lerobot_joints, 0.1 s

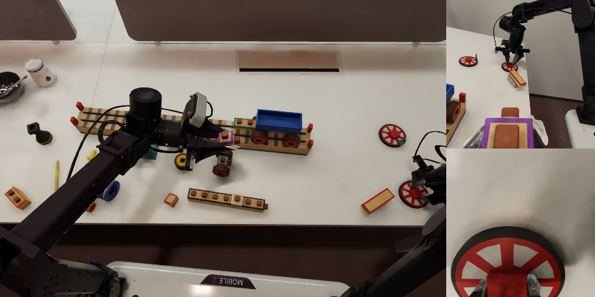R joints -36 121 94 -61 -2 31, 330 -539 26, 0 0 -100, -92 -39 0, 25. L joints -20 86 71 -9 66 13, 315 24 294, 3 -99 -16, -98 -6 21, 31. Camera 15 5 878, 43 4 -90, 8 -100 0
{"right_j1.pos": -35.6, "right_j2.pos": 121.0, "right_j3.pos": 93.9, "right_j4.pos": -61.2, "right_j5.pos": -1.5, "right_j6.pos": 31.0, "right_grip.pos": 29, "left_j1.pos": -20.3, "left_j2.pos": 85.5, "left_j3.pos": 70.8, "left_j4.pos": -9.1, "left_j5.pos": 65.7, "left_j6.pos": 13.1, "left_grip.pos": 35}

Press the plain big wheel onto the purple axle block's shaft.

{"right_j1.pos": -35.7, "right_j2.pos": 119.8, "right_j3.pos": 96.9, "right_j4.pos": -65.5, "right_j5.pos": -1.7, "right_j6.pos": 30.8, "right_grip.pos": 0, "left_j1.pos": -20.3, "left_j2.pos": 85.5, "left_j3.pos": 70.8, "left_j4.pos": -9.1, "left_j5.pos": 65.7, "left_j6.pos": 13.1, "left_grip.pos": 0}
